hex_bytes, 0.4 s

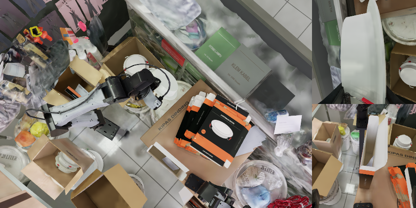R 180 922 -184, -71 53 46, 51 -5 86, 98. L -1 966 254, 56 77 31, -62 64 -45, 35. Camera 1219, 0 98 17, 100 0 0

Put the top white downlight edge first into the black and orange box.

7FE8048027F380180D000CF0796618682AEB5F5FFF
